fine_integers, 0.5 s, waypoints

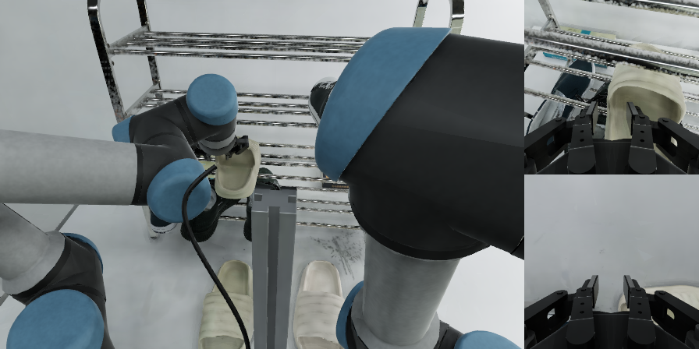R 348 -376 184, -1 1 -100, -100 2 1, 30. L 425 153 279, 65 17 -75, 25 -97 0, 34. Camera -244 -20 693, 82 9 -57, 10 -99 0
34834,-37625,18391,-22039,22377,153,2987,42483,15296,27901,-28307,-3513,-10797,3379

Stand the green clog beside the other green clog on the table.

34732,-37613,18436,-22032,22385,158,2986,44252,15684,26901,-28640,-3815,-9855,3423
